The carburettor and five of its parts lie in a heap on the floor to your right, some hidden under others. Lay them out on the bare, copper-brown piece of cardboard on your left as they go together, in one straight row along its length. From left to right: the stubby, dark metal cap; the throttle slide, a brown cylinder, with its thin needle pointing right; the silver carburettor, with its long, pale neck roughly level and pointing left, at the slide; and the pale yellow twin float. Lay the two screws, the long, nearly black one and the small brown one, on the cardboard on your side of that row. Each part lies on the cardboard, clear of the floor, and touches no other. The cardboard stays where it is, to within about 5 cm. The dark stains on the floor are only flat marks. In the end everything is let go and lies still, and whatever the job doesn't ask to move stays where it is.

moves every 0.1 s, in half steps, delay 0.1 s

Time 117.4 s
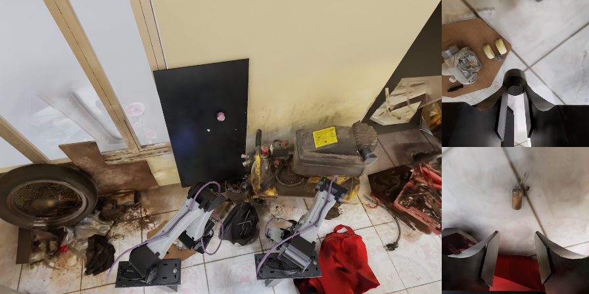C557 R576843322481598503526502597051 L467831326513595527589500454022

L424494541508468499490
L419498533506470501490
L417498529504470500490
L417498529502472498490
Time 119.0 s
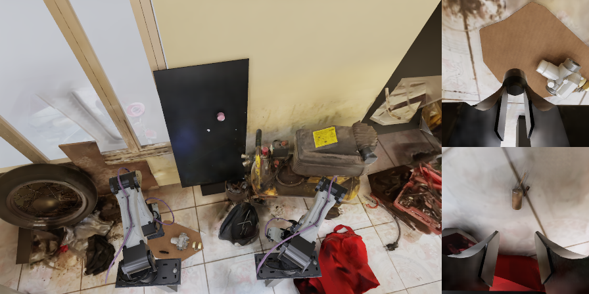C557 R576843322481598503526502597051 L412833339487594531596504528022

L452518524499470494490
L469542507497468492490
L489568485491466489490
L499580470487464489490
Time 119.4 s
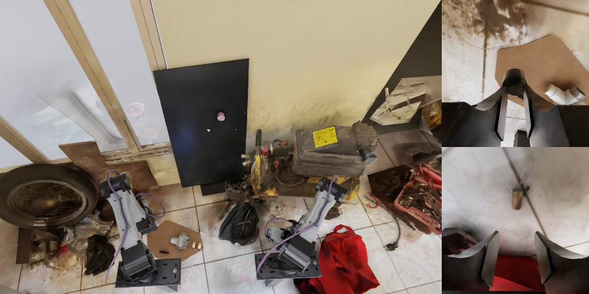C557 R576843322481598503526502597051 L404837345483593533592503539022

L499572472489466491490
L496556482492470495490
L491548489494474497490
L491540489494478497490
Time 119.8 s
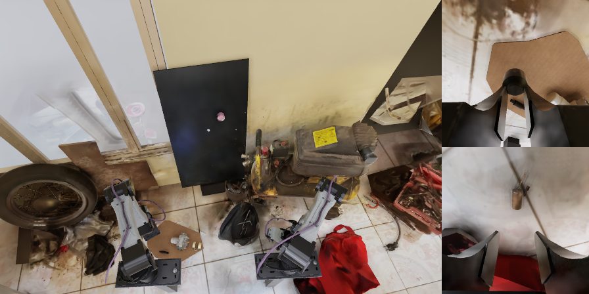C557 R576843322481598503526502597051 L405850342483595528586501551022

L493532489494480497490
L493522489494484497490
L493520491494486499490
L493520491494488499490
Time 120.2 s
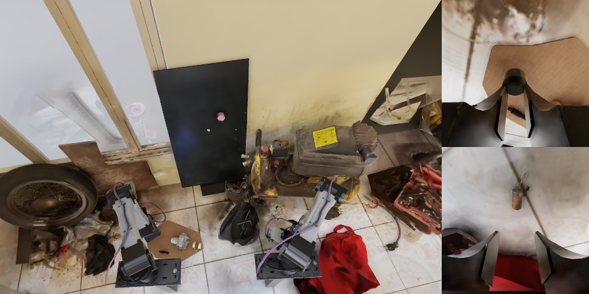C557 R576843322481598503526502597051 L405854341483595527584500554022

L493520493494490499490
L493520493494490499490
L493520493494492499490
L493516493494492499490
